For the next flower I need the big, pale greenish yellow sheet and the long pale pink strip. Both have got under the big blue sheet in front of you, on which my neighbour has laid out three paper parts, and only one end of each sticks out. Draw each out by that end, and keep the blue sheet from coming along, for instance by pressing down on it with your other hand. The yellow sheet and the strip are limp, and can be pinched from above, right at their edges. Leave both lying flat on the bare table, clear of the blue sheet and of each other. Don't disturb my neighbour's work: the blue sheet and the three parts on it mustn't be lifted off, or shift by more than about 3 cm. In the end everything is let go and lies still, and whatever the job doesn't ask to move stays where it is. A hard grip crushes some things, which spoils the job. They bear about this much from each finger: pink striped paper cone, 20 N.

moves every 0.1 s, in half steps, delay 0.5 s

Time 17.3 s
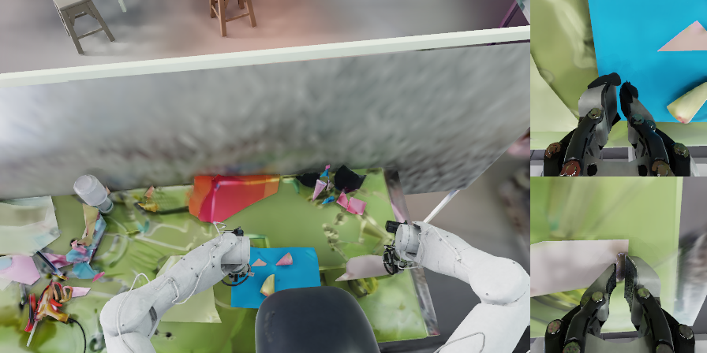C561 R604816336500600499598500481008e621693287 L472810326501600500600499501000e416726277

R500498500500500500525 L498462498500500500508
R500474500500500500533 L495438495502500500540
R500448498500500500519 L489422490502500500540
R501414496502500500537 L482418487502500498540
R501392490502500500530 L476420482502500498540
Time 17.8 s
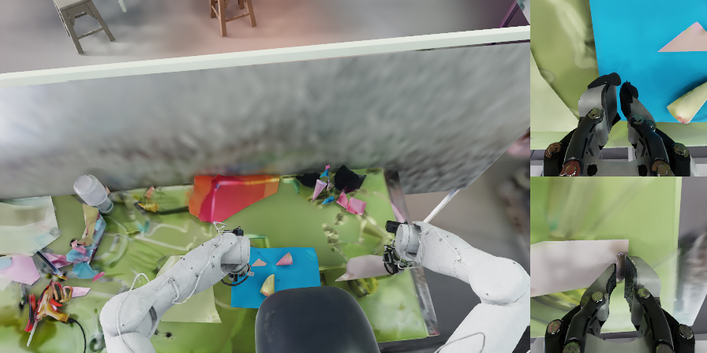C561 R604816336500600499598500481013e621693287 L471809326501600499600499501002e415725278

R502382484502500500536e540452431 L471426474502500500540e460436482
R505382478502500500521e541460423 L468428469502502500527e461430478
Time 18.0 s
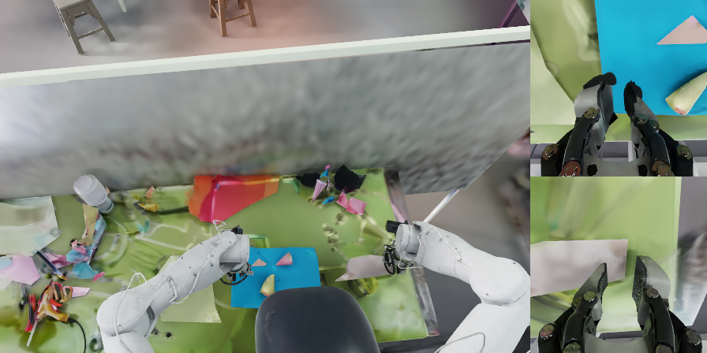C561 R604814336500600499598500481037e622692286 L471803325500600499600500502019e413722277

R499402478504500503512 L465442475502502502512
R501422480 L471454478
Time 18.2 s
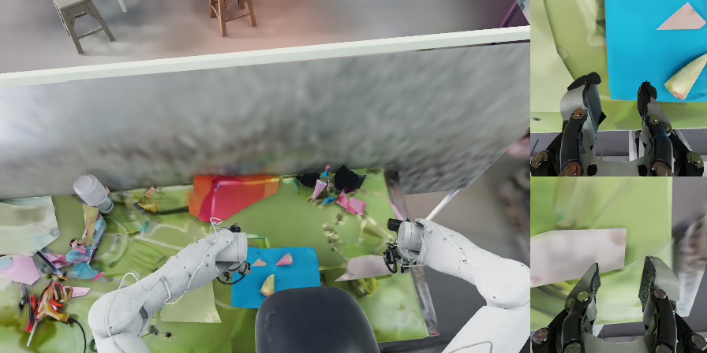C561 R604806335500600499598500480056e624687283 L469795324501600499600499502050e410718276

R502458486 L486478488
R500486498 L496494497
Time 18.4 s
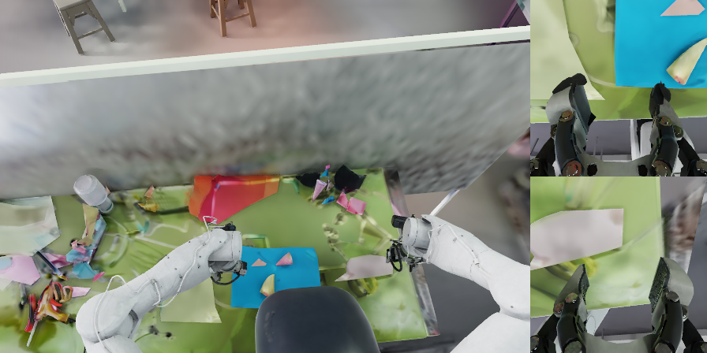C561 R605795333501600499598499481080e627682276 L467788321502600499600498502080e406712274

Le500490502
Le500490500
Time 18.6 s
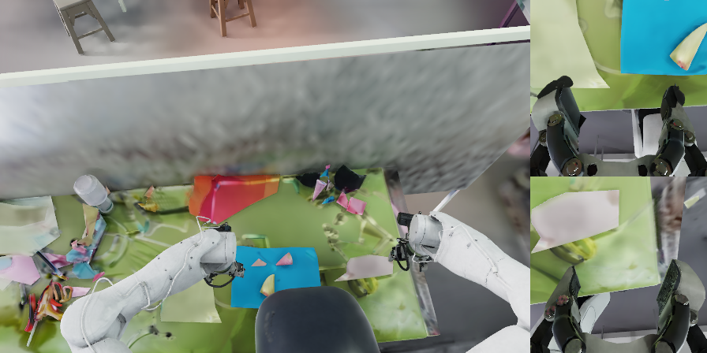C561 R605784330500600499598500481092e630679270 L463781318501600500600499502091e402707272

hold
hold
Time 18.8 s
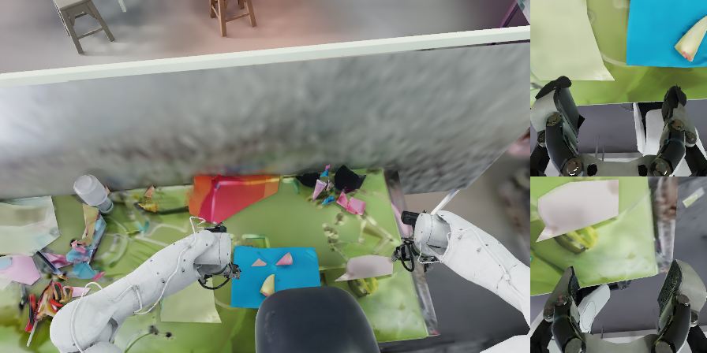C561 R605779329500600500598500481092e632677266 L461778317501600500600499502092e401705270

hold
hold
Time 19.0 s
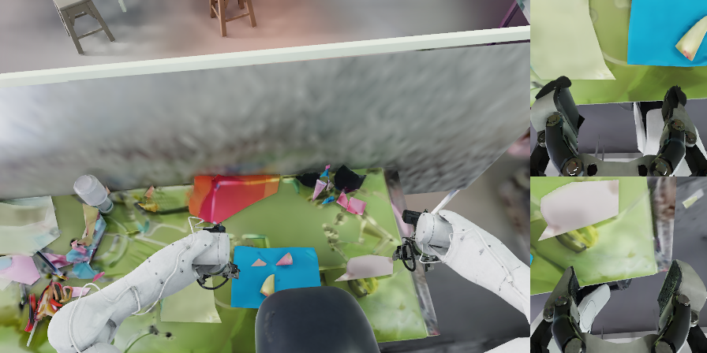C561 R606779329500600500598500481092e632676266 L461778317501600499600499502092e400704270

hold
hold
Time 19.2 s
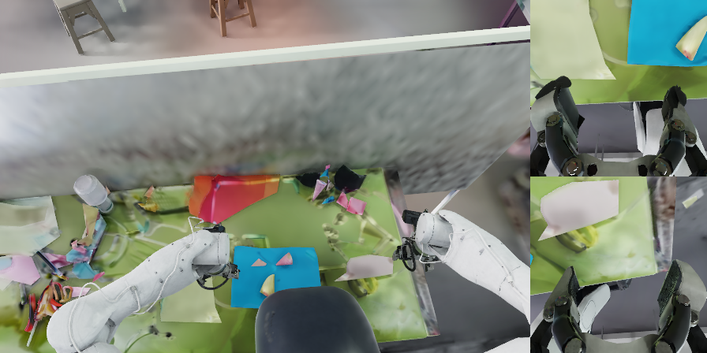C561 R606779329500600500598500481092e632676266 L461778317501600500600499502092e400704270

hold
hold
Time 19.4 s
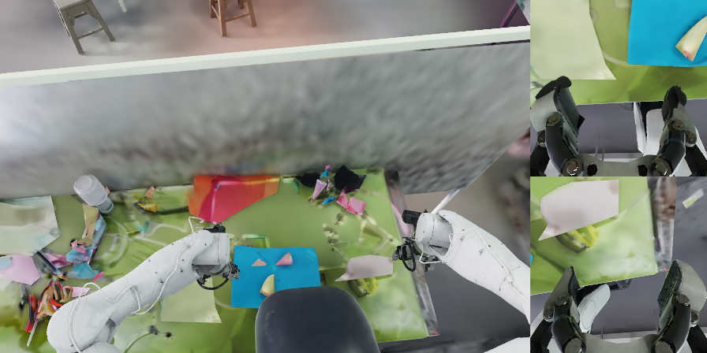C561 R605779329500600500598500481092e632676266 L461778317501600500600499502092e400704270

hold
hold
hold
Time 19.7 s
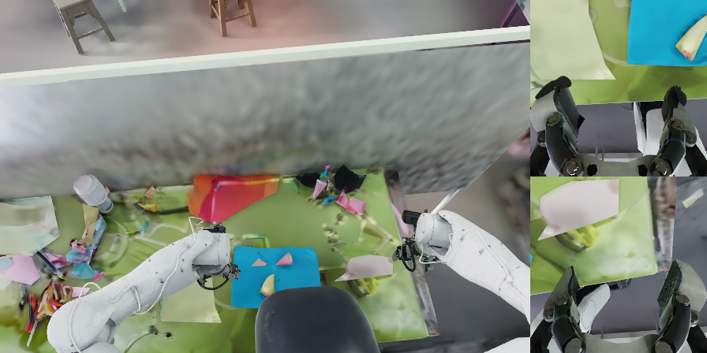C561 R605779329500600500598500481092e632676266 L461778317501600500600499502092e400704270

hold
hold
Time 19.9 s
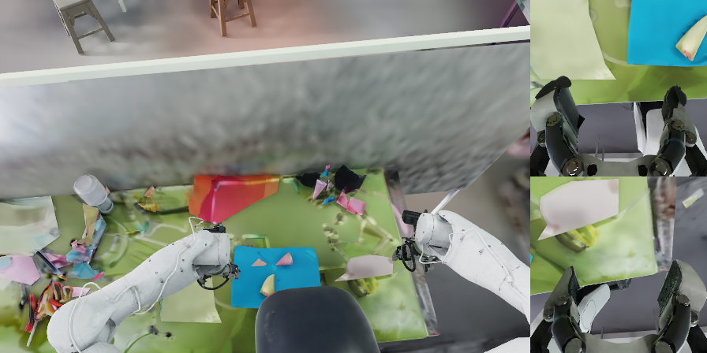C561 R605779329500600500598500481092e632676266 L461778317501600500600499502092e400704270

hold
hold
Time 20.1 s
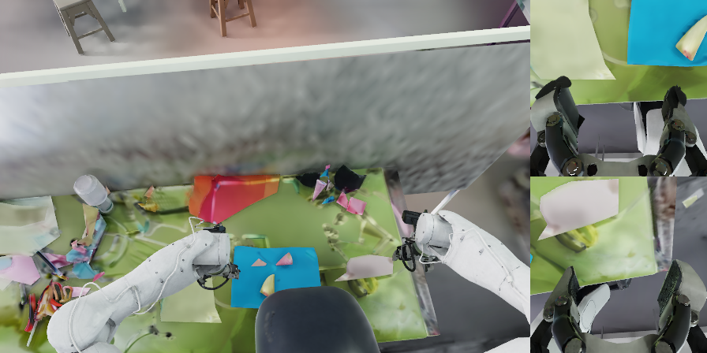C561 R605779329500600500598500481092e632676266 L461778317501600500600499501092e400703270

hold
hold
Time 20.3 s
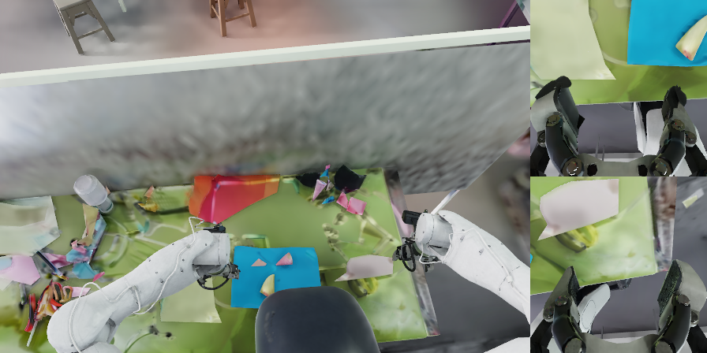C561 R605779329500600500598500481092e632676266 L461778317501600500600499501092e400703270

done
